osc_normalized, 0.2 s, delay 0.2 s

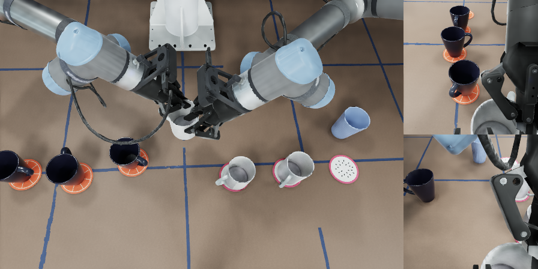R 483 0 207, 0 64 -77, 100 0 0, 11. L 556 8 227, 0 -64 -77, -100 1 0, 33. Camera 836 -5 808, -40 7 -92, 6 100 5

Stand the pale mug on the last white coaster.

[0.000, 0.000, 0.000, 0.000, 0.000, 0.000, 1.00, -0.001, -0.011, -0.010, 0.001, -0.002, 0.010, 1.00]
